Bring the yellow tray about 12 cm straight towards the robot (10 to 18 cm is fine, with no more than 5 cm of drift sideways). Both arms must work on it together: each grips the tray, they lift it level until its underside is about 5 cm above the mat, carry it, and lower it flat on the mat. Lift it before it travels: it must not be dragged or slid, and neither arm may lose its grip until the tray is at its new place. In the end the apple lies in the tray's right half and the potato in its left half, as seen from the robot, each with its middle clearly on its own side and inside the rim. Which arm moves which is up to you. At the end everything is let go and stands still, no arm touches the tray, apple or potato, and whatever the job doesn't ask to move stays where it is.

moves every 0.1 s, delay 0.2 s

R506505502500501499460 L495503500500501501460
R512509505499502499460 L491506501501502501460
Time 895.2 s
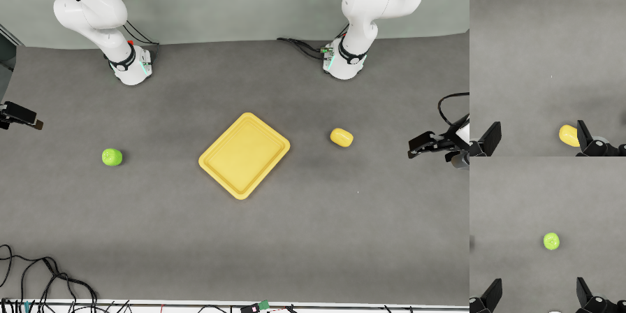C569 R362624317502600508400502505089e358567430 L619647303500600494401501512089e620568426

R523517509498504498460 L482512502501503502460
R534523514497506497474 L475516502502505503477
R536522518497507496489 L473516501501505504493
R538522523497507496500 L470518500501506505500
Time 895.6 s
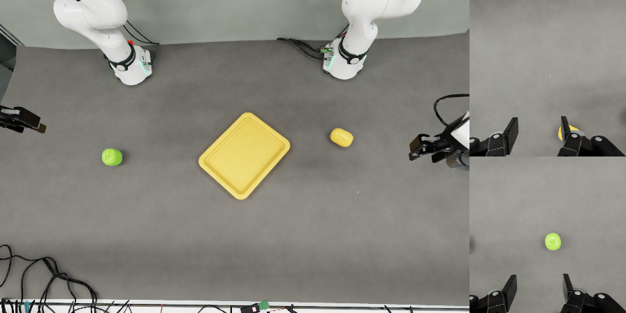C569 R366628317503600508400503507048e358567431 L617649304500600496401500514048e620568426

R538521525496508495500 L468519500501506505500
R539523526496508495500 L466520501501507505500
R531518523496507496500 L472516500501506505500
R530518523496507496500 L471517501501506505500
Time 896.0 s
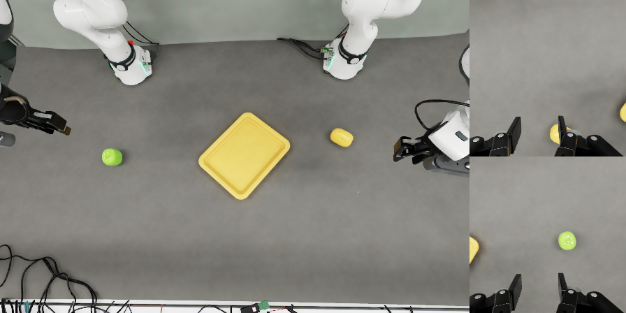C569 R377637321507600506401506513048e359566435 L608655304496600499402497519048e619568424

R532519522496508496500 L470518501501506505500
R536521523496508495500 L467520501501507506500
R530517520497507496500 L471516500501506505500
R531518521496507496500 L471517500501506505500
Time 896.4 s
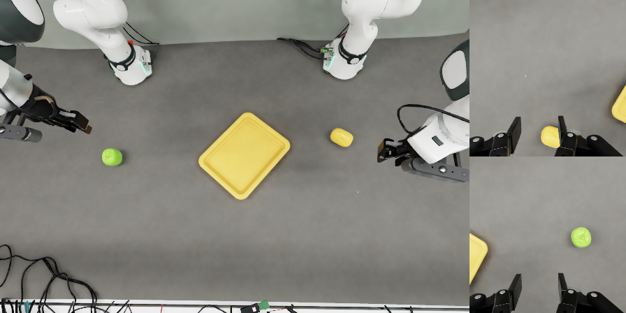C569 R386644325510599504402509519048e359565441 L600660305493600501403493524048e618569422

R532519521496508496500 L470517500501506505500
R536521522496508495500 L466519501501507506500
R530516520497507496500 L471516500500506505500
R530517521496507496500 L470517500500506505500
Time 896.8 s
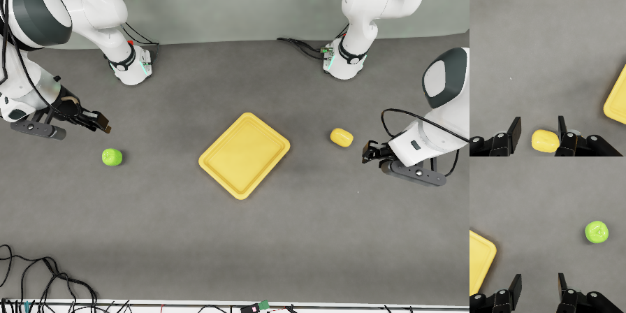C569 R396651329513599501404512524048e360565444 L592666306489599504405489529048e616570419

R531517520496508495500 L469518501501506505500
R534520521496508495500 L466520502501507506500
R528516520497507496500 L472516501501506505500
R529516520497507496500 L471517500501506505500
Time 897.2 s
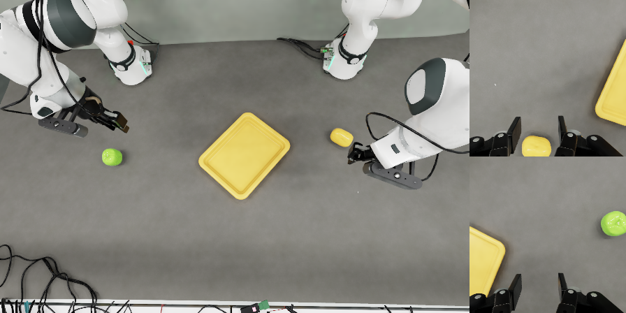C569 R405658333516599498406516529048e361565447 L584671307486599506407485534048e615571417

R530517520496508496500 L470518500501506505500
R534519520496508495500 L466519500501507506500
R527515519496507496500 L470515499501506505500
R528516519497507496500 L469516498501506505500
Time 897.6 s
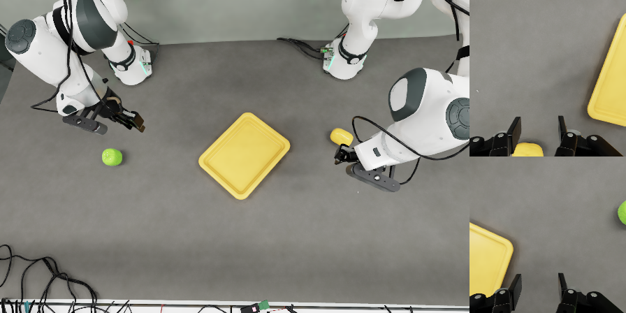C569 R415666337519598495408519534048e362565448 L576677308483598509410481539048e614573414

R529516519497508496500 L468516498501506506500
R533518520496509495500 L465517497501506506500
R528515517497507496500 L470514496501505506500
R528517517497507496500 L468515495501506506500
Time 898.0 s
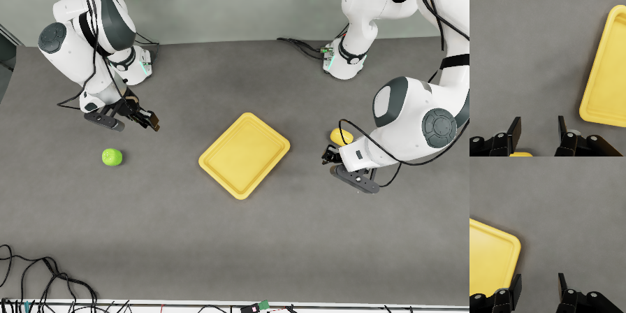C569 R424672342521597492411523539048e363565449 L568683310481597512413477543048e612575410

R530519516497507496500 L467516495501506506500
R534523516497508495500 L464518495501507506500
R530520514498507496500 L468514495501505505500
R531523513499507496500 L467515495501506505500
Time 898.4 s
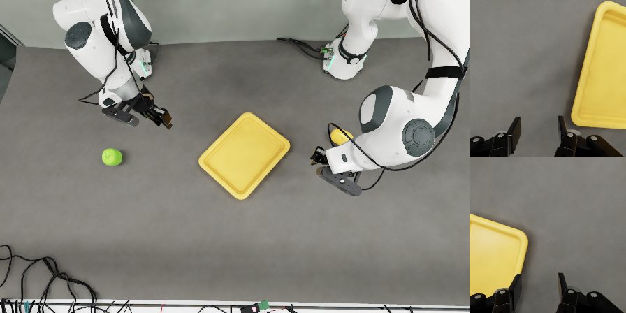C569 R432678347524596487414527544048e364565449 L560688311478596515416473547048e611578406

R533524512499508495500 L466516495502506506500
R537526513498508495500 L463517496502507507500
R532523511499507496500 L468514495501505506500
R533524512499506496500 L468515495501505506500
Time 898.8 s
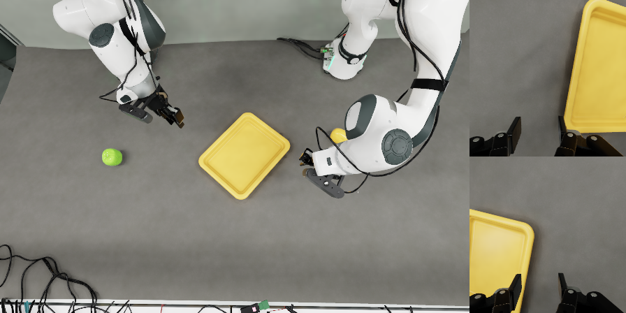C569 R441685351526595483418530548048e366565446 L552694311476595519420469551048e608581402

R533524512498507496500 L468515495501505506500
R535526512497507496500 L466516496501506506500
R529523511498506497500 L470512496501505505500
R531525512498506497500 L471512495501505505500
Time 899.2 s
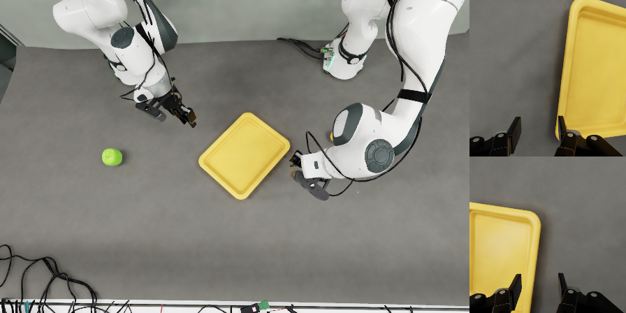C569 R451692355528594480422534553048e370566441 L545699312473594522423466554048e606585398

R532525511498506497500 L471511495501504505500
R533525511498506496500 L472511495501504505500
R526520510499504496500 L478507495501503505500
R524517507500504496500 L479506495501503505500
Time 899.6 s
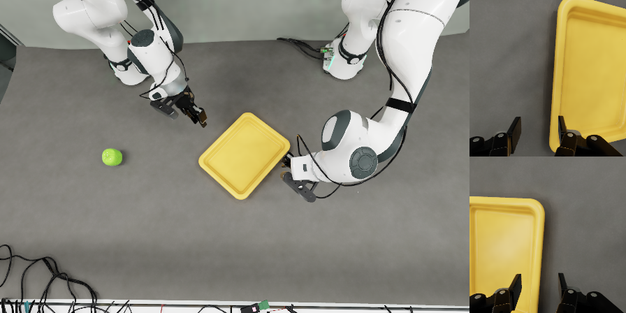C569 R459699359528593476426537556048e373568433 L538703313472593524426463557048e605589394

R521513504499503497500 L481505495500503504500
R521510502499504497500 L482504496500503504500
R520509502499503498500 L483503497500503504500
R518508502499502498500 L484502497500502504500
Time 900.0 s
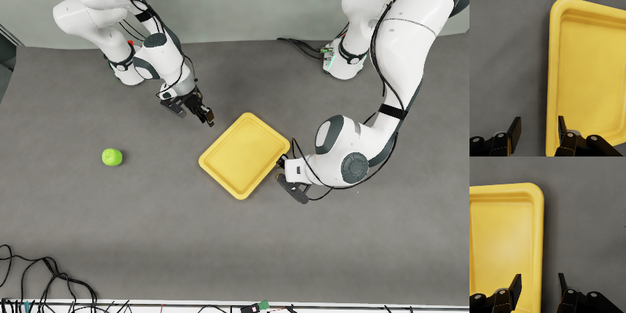C569 R464704362530592474429539559048e376570427 L534706312471592526429461558048e603591392

R516507501 L486502496500502504500
R514506500499502498500 L486501496500502503500
R513505500 L487501496500502503500
R513505500 L486501496500502503500
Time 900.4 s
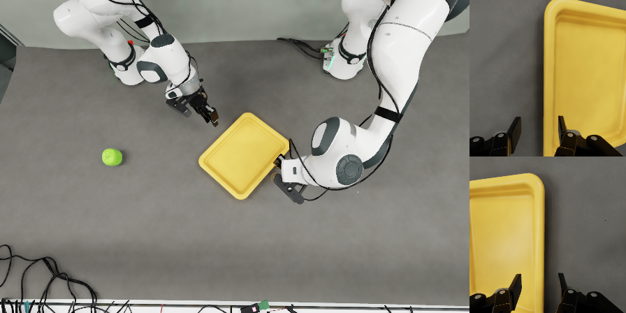C569 R468707363530591473431540560048e379571425 L532708313470592527430460559048e602593391

R513505500499501498500 L486502497501502503500
R512504499 L487501497501502503500
R509502499 L489500497500501503500
R507501498 L491499497500501503500
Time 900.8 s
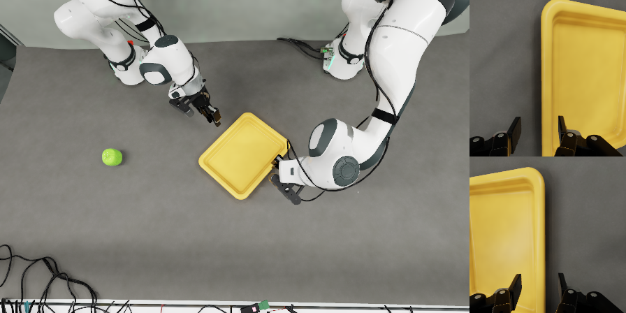C569 R470708364530591473432541561048e381572424 L530708313470591527431460560048e602594390

R506500498 L493497497
R505499498 L493497497
R505499498 L493497497
R504499498 L494498497
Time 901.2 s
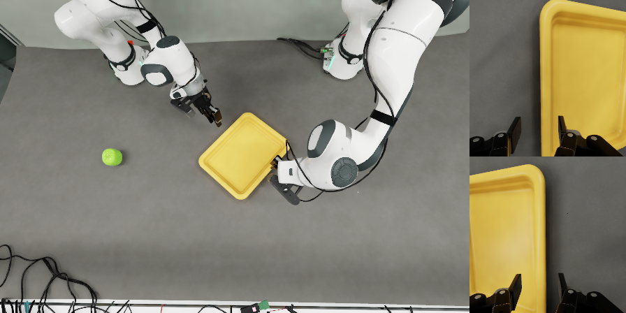C569 R471708364531591472432541561048e382572424 L530709313470591527431459560048e602595390

R503500499 L496499498
R502500499 L497500499
hold
hold
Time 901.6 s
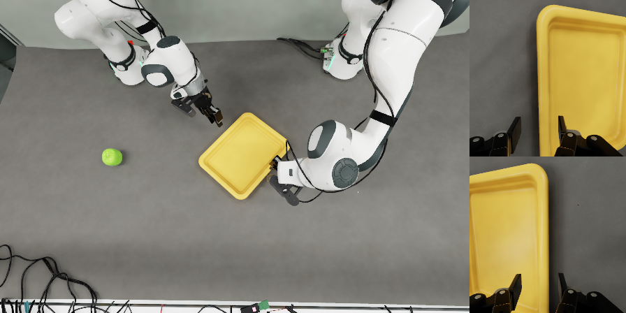C569 R472708363531591472433542561048e382573423 L528708312468591527432458560048e602595390

hold
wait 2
R501508499 L498507503
R503516497 L495515505
R507527494 L491526509
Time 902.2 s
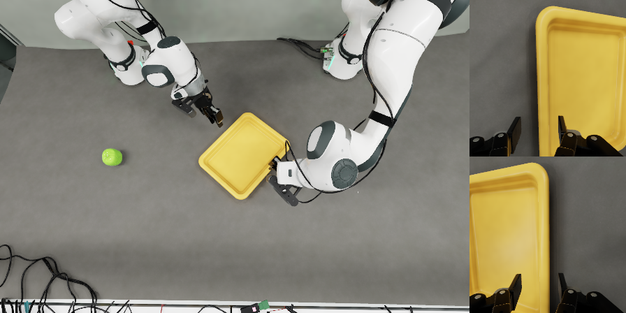C569 R472708363532591472433542561048e383573423 L528708312468591527432458560048e601596389

R510533493 L488532510
R511530493 L489530508
R511527492 L491527508
R510522492 L494522507
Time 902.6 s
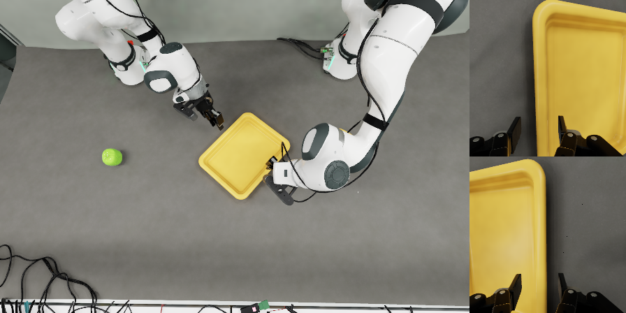C569 R473716362531591472433542561048e388576420 L525716314468590529433457560048e600598388

R508516493 L496516506
R507512494 L497513505
R506510495 L498511505
R505508495 L499510505
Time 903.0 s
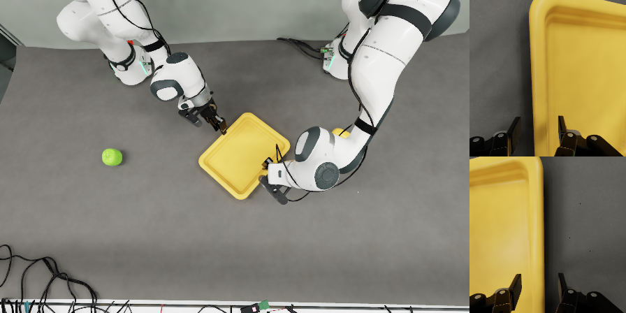C569 R475722360531591472432542561048e395581417 L523722316468590529433457560048e598601386

R505508496 L499510505
R504508496 L498511506
R504506497 L499508505
R503505497 L499508505
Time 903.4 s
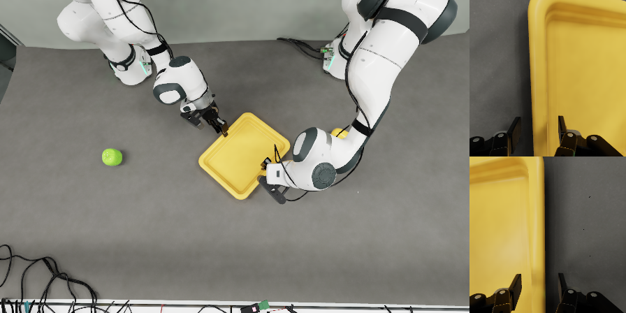C569 R476725359531591472432542561048e398583416 L522725316468590529433457560048e597602385

R503505497 L499507504
R502503497 L500505504
R502502498 L501504503
L501502503
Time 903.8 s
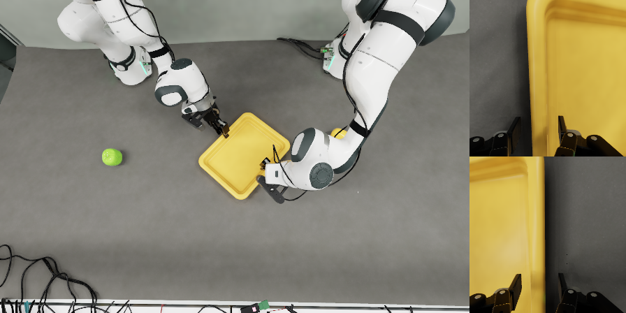C569 R477726359531591472432542560048e399584416 L521726317468590529433457560048e597603385

L501502503
L501501503
L501501503
L502501503
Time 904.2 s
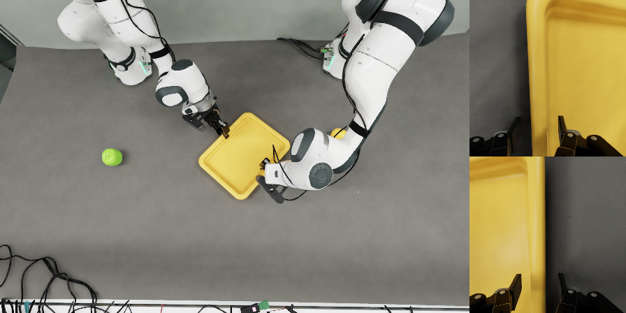C569 R477727359531591472432542560048e400584416 L521727317468590528433457560048e597603385

L502499503
L502498502
L502496502
L502495501
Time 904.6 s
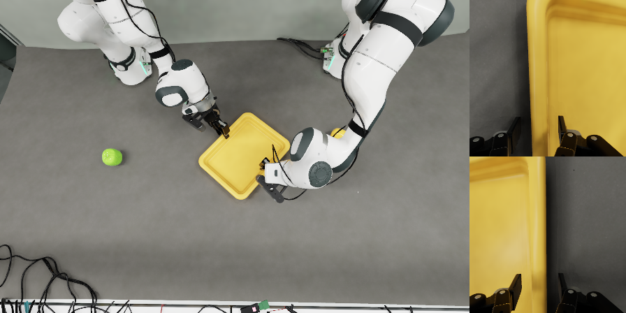C569 R477727359531591472433542561048e400584416 L521728317468591528432458560048e597603385

L502495501
L502497501
L502498501
hold
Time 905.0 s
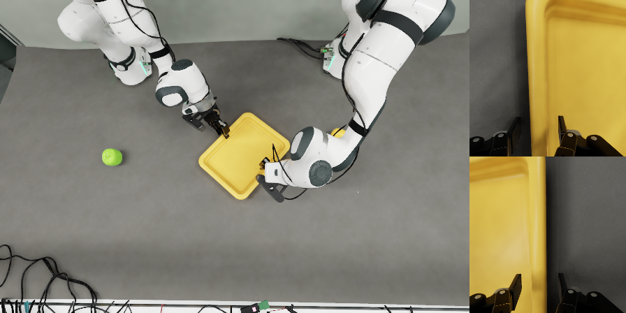C569 R477727359531591472433542561048e400584416 L521727317468591527433458561048e597602386

hold
hold
hold
hold
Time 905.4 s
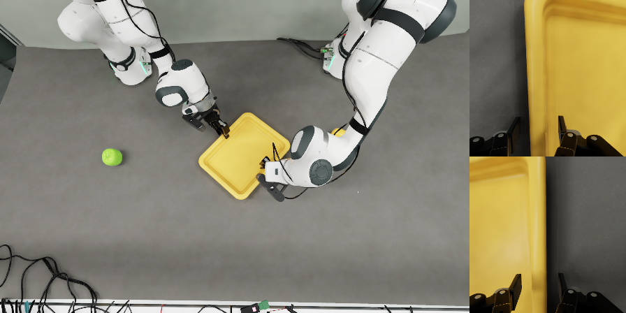C569 R477727359531591472433542561048e400584416 L521726318468591527432458561048e597602386

hold
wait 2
R500500500500500500460 L499501500501500500460
R500500500500500500460 L499501500501500500460
R500500500500500500460 L499501500501500500460
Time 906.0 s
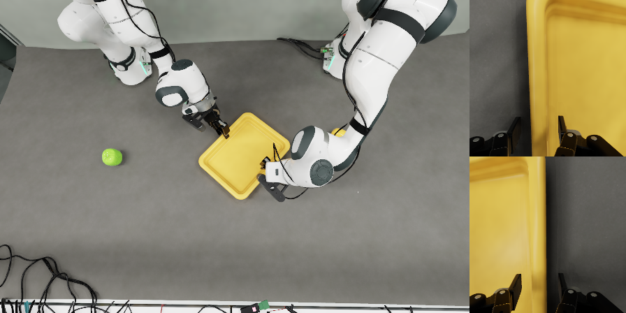C569 R477727359531591472433542561041e400584416 L522726318468591527432458560038e597602386

R500500500500500500467 L499501500501500500471
R499500500500500500481 L499501500500500500481
R499500500500500500481 L499501500500500500481
R500500500500500500481 L499501500500500500481
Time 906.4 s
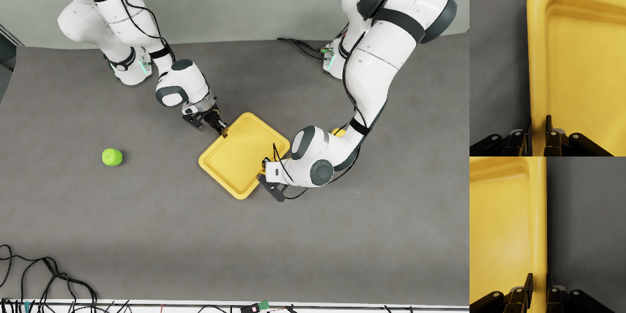C569 R477727359532591472433542561020e400584416 L522726318468591527432458560019e597602386

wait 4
R499496500 L499497499
R499491500 L499492499
R499484500 L499485499
R499476500 L499477500
R499468500 L499469499
R498462499 L499463499
R497462500 L498463500
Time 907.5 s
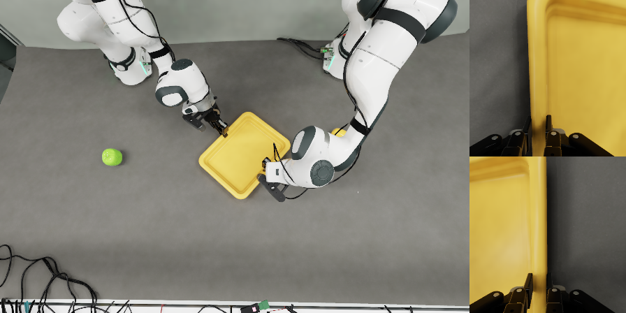C569 R478725359532591473433542561020e397583415 L522725318468591528432457560019e598601386

R495465502 L496466502
R494471503 L495472504
R494476504 L495478504
R494481504 L495484504
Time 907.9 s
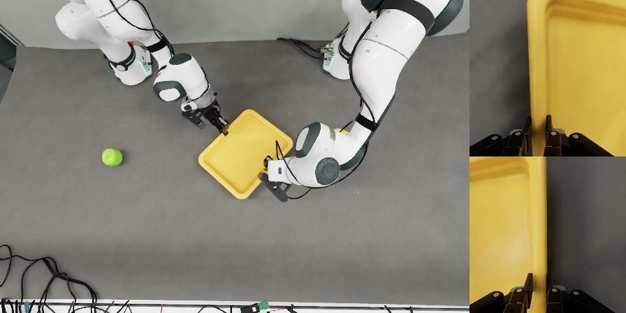C569 R479717358532590472434543561020e392580415 L523717316468591528432458561019e599598388

R494485504 L496488504
R494487503 L496490504
R494488503 L496490504
R494488503 L496490504
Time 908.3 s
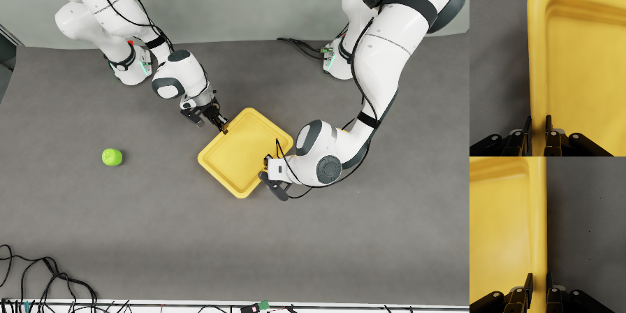C569 R479716358532590472434543561020e390579416 L522715317468591528432458561019e599597389

R494488503 L496490504
R494489502 L496491503
R496491502 L498493503
R498495501 L500497502
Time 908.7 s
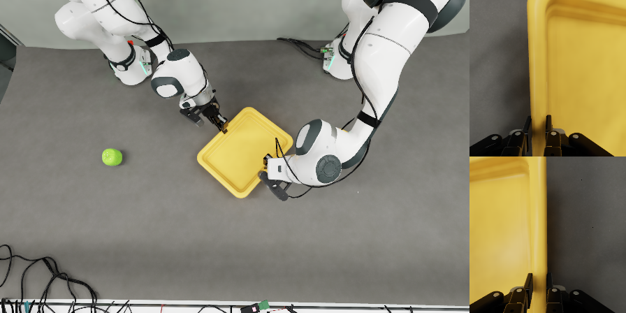C569 R478714358532591472433542561020e389578417 L522714317468591528433458561019e599596389

L502500502
L503503501
R502502500 L503504500
R501502499 L502503499
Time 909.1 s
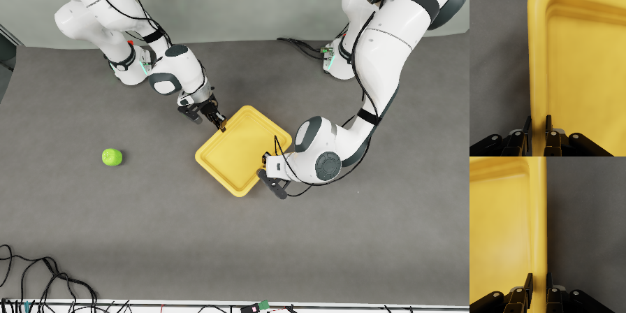C569 R477712359531591472433542561020e387576418 L521712318468591528432458560019e599595390

R501502499 L502503499
R501502498 L502502498
R501502498 L502502498
R501502498 L502502498
R501502498 L502502498
R501502498 L502502498
R501502504 L502502503
R501502509 L502502509
R501502520 L502502520
R501501530 L501500529
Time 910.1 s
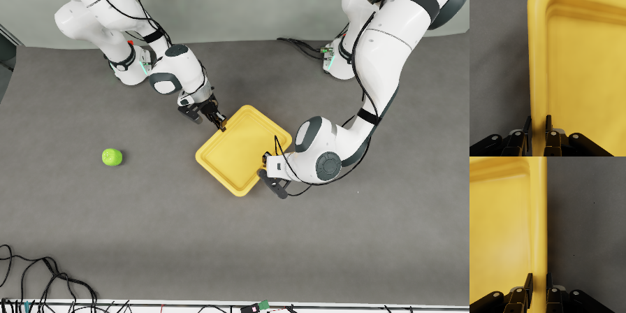C569 R477713360531591472432542560020e388576419 L521713319468590528432457560019e599594391

R501499542 L501498540
R500496550 L499495548
R498493540 L498492538
R497491542 L497490540
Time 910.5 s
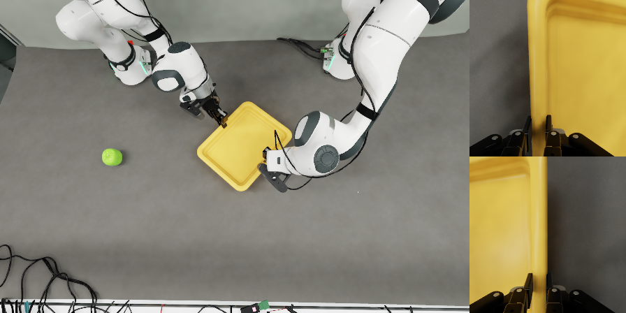C569 R478715368531591473432541561020e389576422 L522715327469591528432458559019e600591394

R496490543 L496489542
R496491534 L496491533
R496495537 L496495536
R496499537 L496498536
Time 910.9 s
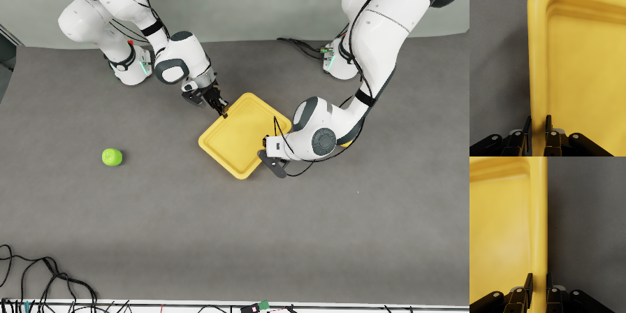C569 R478715379531591473432541561020e390574427 L522715339469591528431458559019e600586399

R495499530e501495522 L495499528
R496507522e513501525 L495506520
R496512514 L495511512
R498513509 L496512506
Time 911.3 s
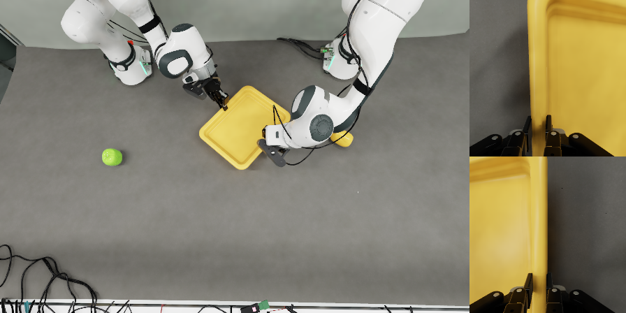C569 R478716388531591472431541560020e392574433 L522716347469591528431458559019e601582403

R499517506 L497516502
R500519503 L497517499
R499517501 L496516497
R498517500 L495516496499503501490
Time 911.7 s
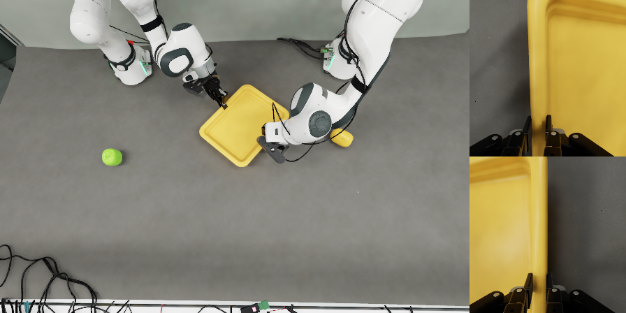C569 R477719390532590472431543559020e398576439 L522719350469591528430458558019e600582403

R498516500 L495515495499503501490
R498514500 L495513494499503501490
R498514500 L494512494499503502490
R498513499 L494512494499503502490
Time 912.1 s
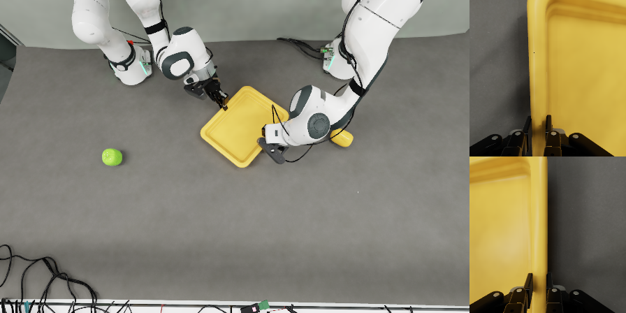C569 R477723390532591472431542559020e403578442 L523723350469591528430458558019e600584401

R498512499e511507506 L494511493499503501490
R498512499e509506504 L494510493499503501490
R497509499 L493508494499503501490
R495507501 L491506496499503501490
